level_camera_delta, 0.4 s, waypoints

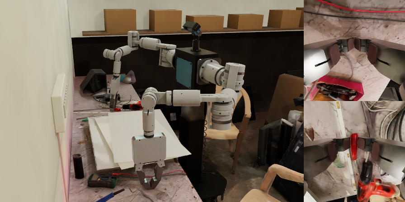R -320 861 2156, -14 99 2, 14 0 99, 22. L -10 872 1153, 0 100 0, 97 -1 24, 15. Base. Camera 876, 0 34 94, 100 0 0

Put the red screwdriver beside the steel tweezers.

R492496502500500501501 L501500499500500500501 B500500500
